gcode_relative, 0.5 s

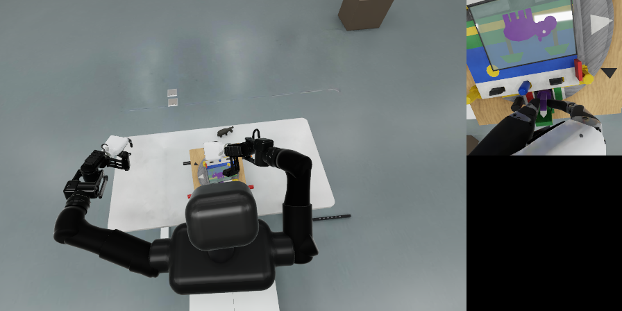R 453 21 153, 34 -1 -94, 7 100 1, 7, tips -3 148 194, -4 161 211, -20 118 166, -41 123 160, -62 131 156. L 511 415 175, 27 -24 -93, 92 -20 32, 26, tips 13 119 201, 14 165 216, 27 115 170, 49 119 164, 70 124 158. Camera -108 -35 1151, 49 -3 -87, -8 -100 -1

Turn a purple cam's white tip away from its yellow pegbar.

T1 G91 G1 X-0.1 Y-0.3 Z-0.5 A-3.6 B0.2 C10.7 S0.0
T2 G91 G1 X0.0 Y0.0 Z0.0 A0.0 B0.0 C0.0 S30.1
